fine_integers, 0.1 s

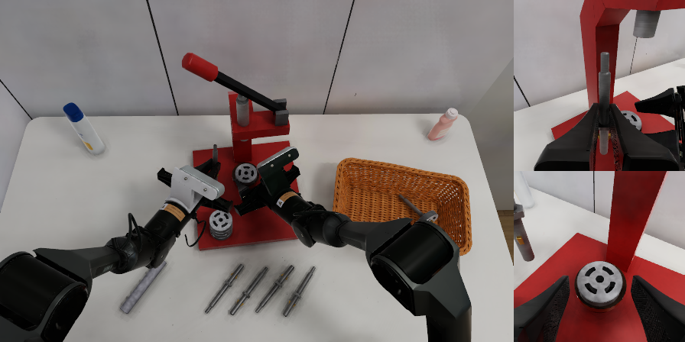R 436 8 94, 72 53 -46, 59 -81 -1, 64. L 419 86 172, 85 -47 -23, -48 -88 0, 10. Camera 6 5 927, 47 -1 -88, -2 -100 0
43556,793,9364,-23169,-7503,-14071,6409,41866,8616,17194,21786,-5516,17235,1000

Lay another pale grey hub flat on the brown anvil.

40688,-1926,10582,-23171,-7490,-14079,5808,41962,7614,16784,21406,-5695,17295,0
